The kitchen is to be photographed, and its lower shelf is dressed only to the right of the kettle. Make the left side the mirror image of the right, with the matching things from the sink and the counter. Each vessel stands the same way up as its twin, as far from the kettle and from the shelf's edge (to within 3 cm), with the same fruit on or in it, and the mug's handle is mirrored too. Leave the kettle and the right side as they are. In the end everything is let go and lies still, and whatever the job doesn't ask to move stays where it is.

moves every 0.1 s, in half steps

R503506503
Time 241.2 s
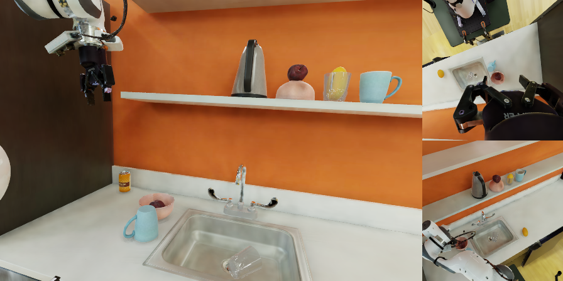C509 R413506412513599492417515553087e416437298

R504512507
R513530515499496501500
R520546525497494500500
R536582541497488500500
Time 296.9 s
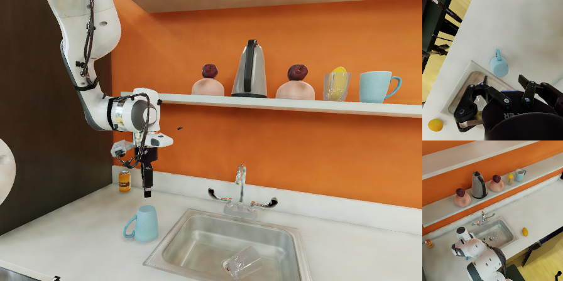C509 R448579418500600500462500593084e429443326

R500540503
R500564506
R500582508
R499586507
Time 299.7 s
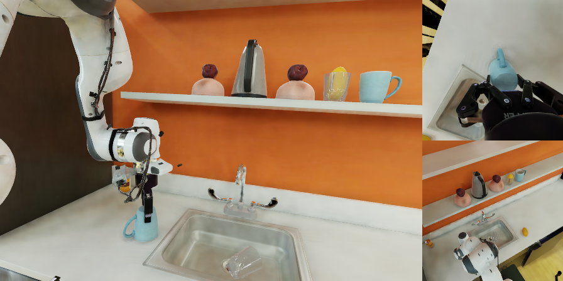C509 R448602419500600500462500593072e431452341

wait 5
R501494499
R501488499
R499476493499506501490
R497464486499512501490
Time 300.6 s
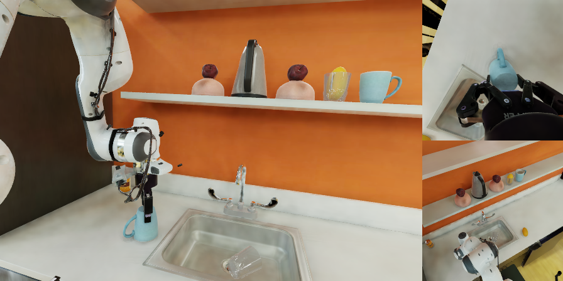C509 R448602419500600500462500593072e431452341

R490462459499544501490
R482462432499576501490
R478462417500594500490
R475462411500600500490
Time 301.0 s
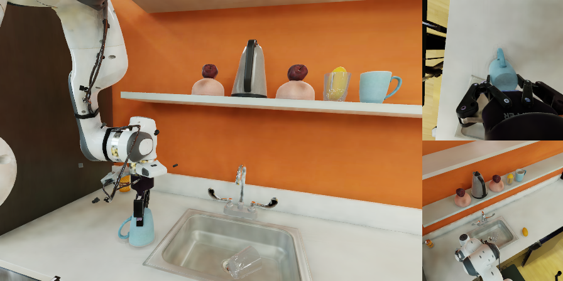C509 R446601412500600499488501599072e430450337

R475466422503590500490
R478470434504580499490
R485482452504562499490
R490492468504548501490
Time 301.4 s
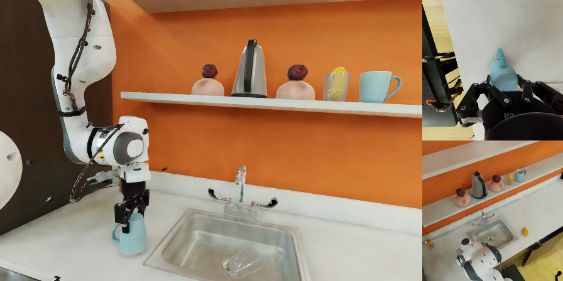C509 R443601400500600498529501596072e428446331

R496498484504530501490
R500502497504518501490
R503500506503510500490
R502500510503508500490
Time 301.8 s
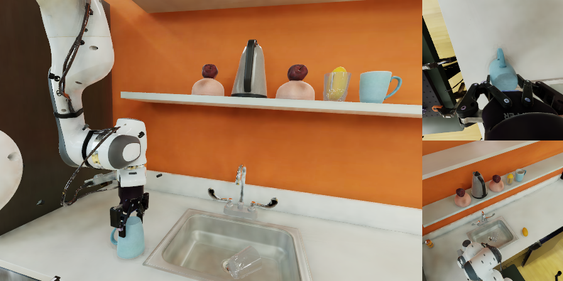C509 R442602398500600499535501594072e427446331

R503500508501508499490
R503500508501508499490
R503500508500508500490
R503500508500506500490
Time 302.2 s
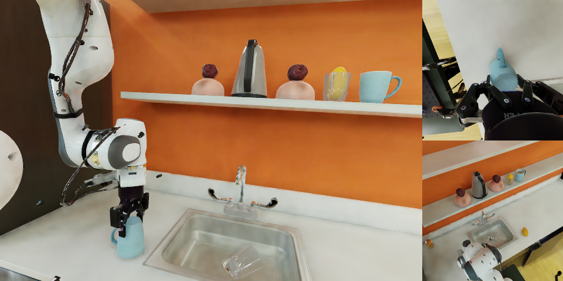C509 R442602398500600500536500593072e427446331

R503500508500506500490
R503500508
R503500508
R501500507
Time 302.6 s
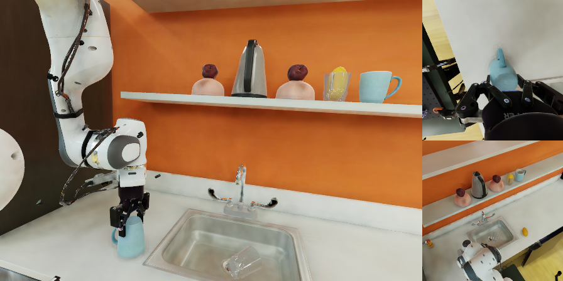C509 R442602399500600500538500592072e427446331

R503500506
hold
hold
hold
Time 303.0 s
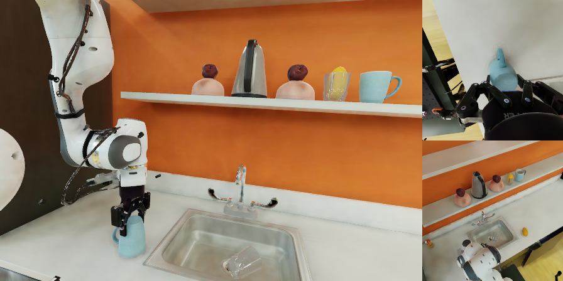C509 R443602400500600500539500592072e427446332

hold
hold
R499500499500500500516
R499500499500500500516
R499500499500500500516
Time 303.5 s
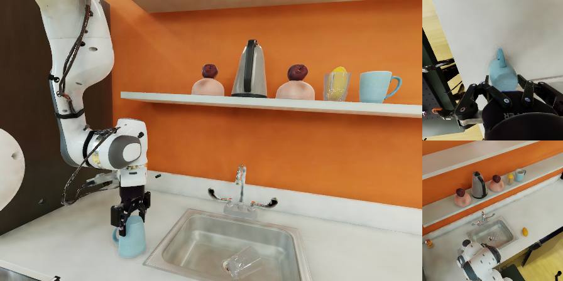C509 R443602400500600500539500592082e427446332

R499498499500500500509
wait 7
R499492499
R499484499
R499462499
R499440496501502499500
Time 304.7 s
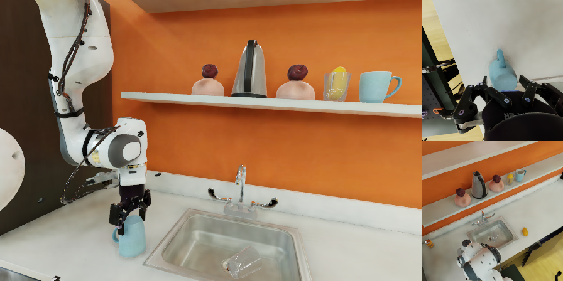C509 R442601400500600500539500592087e427445330

R504404499493490504500
R507378499486478509500
R514386503475458523500
R523408508469440537500
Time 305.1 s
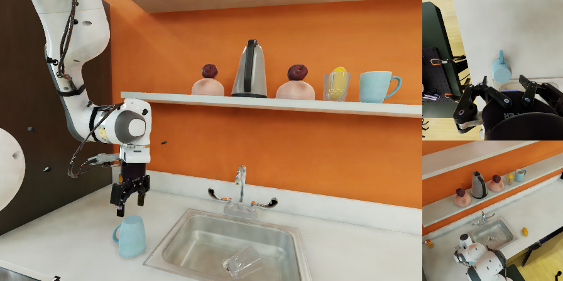C509 R441586400494599491528511595087e427442322

R527448510469432554500
R527482515471428567500
R526514520478430577500
R523534525484434582500
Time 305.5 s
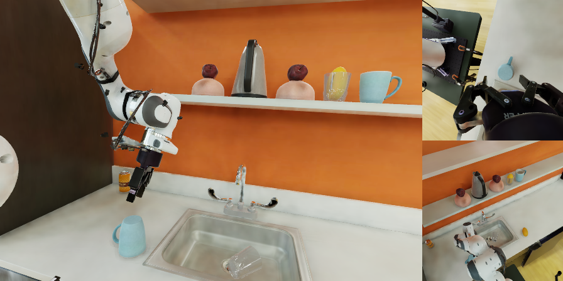C509 R444578399470591471490527596087e431445328

R519548527492440588500
R514552525500444592500
R513550524507456588500
R513546521511464581500
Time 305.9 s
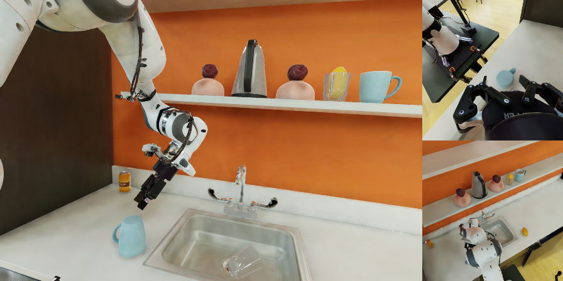C509 R445583399444571457455518588087e442458345

R513538521511476564500
R509528520510484549500
R506518520509490531500
R504510518507494518500
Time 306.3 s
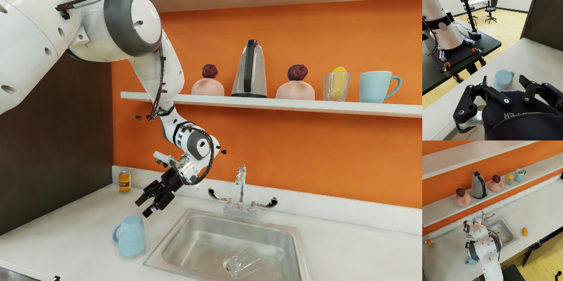C509 R445587400433559454446504584087e449468352

R503506514506496508500
R504502510504498507500
R504504507504500507500
R507506504503500506500
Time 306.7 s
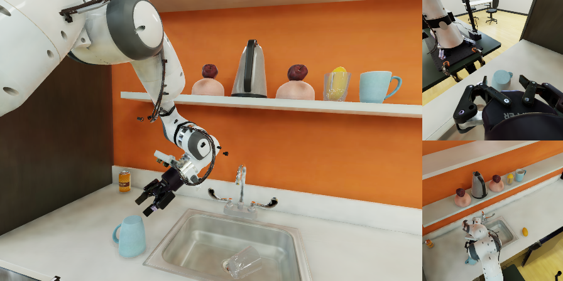C509 R445586401433558454445502583087e450469352

R506508503
R504506501
R501504501
hold
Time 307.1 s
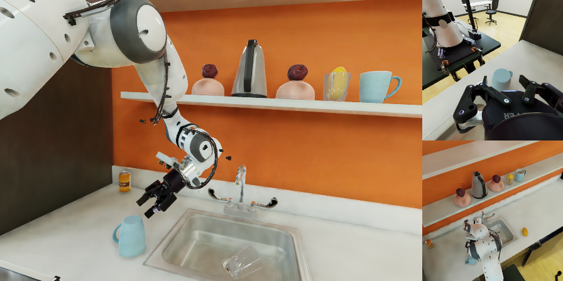C509 R446587402431557455445500584087e451470353

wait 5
R499504499
R497508497497498503500
R490522496493496510500
R486538494487494516500
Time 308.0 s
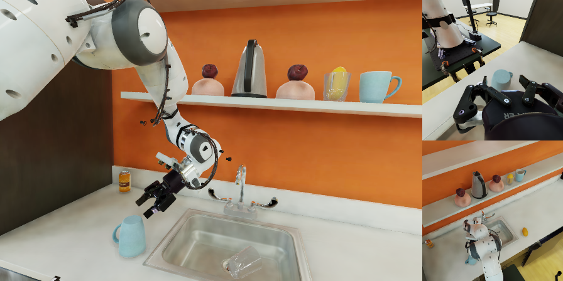C509 R445588401431554453444500583087e452472354

R479560493482492527500
R476578490478492534500
R477584492476494536500
R482582493478498534500
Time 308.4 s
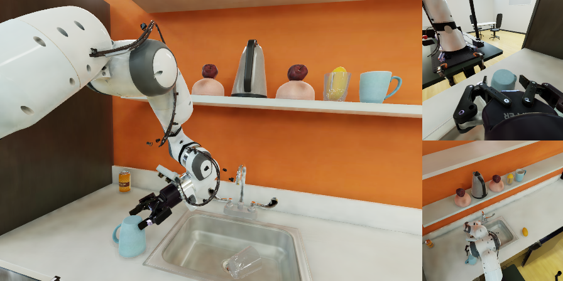C509 R440596398425538445441501581087e456486360

R487570496482500527500
R490556499486500523500
R494540503490500516500
R494530506494500511500
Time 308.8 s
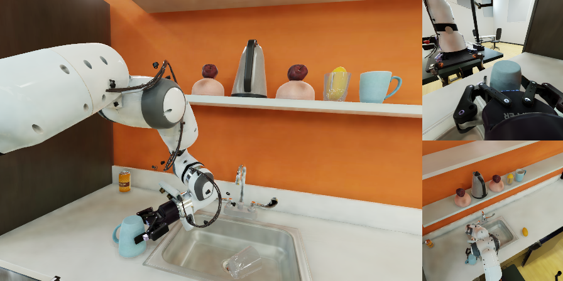C509 R438605396422524443441500581087e460500363

R497522506497500506500
R497516506497500503500
R499510504
R500506503
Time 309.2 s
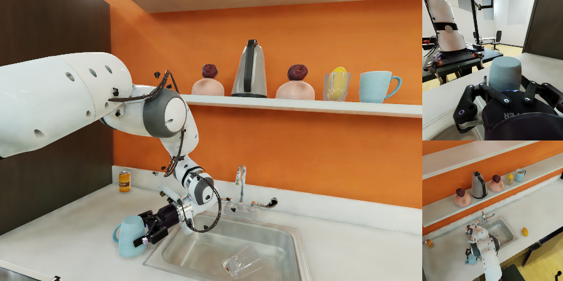C509 R438607396421522442441500581087e461504364

R500504503
R500504503
hold
R501504501
hold
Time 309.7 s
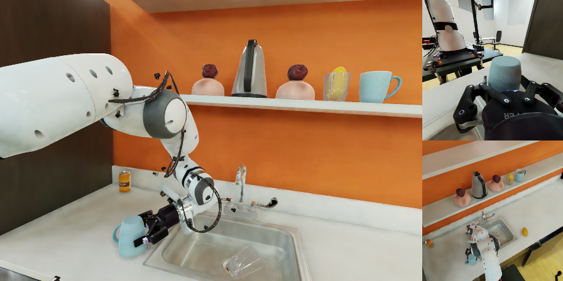C509 R438607397421522442441500581087e461505364

hold
R500502500499500499460
R500500500499500499460
R499498501499500499460
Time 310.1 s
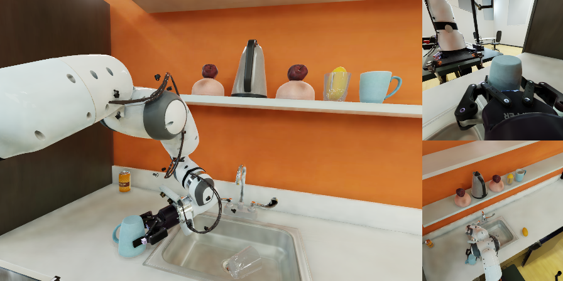C509 R438607397421522442441500581080e461505364

R499498501499500499460
R499498501500500500460
R499498501500500500460
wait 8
R501492499
R501484499
R501460499
